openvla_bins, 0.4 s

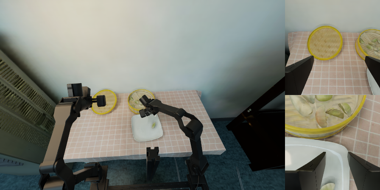R 76 134 904, 8 23 97, 94 -33 0, 35. L -298 30 670, -2 -12 99, 100 -8 1, 85. Camera 855, -3 -67 -74

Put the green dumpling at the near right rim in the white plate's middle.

122 92 136 122 118 77 102 128 128 128 128 128 128 253
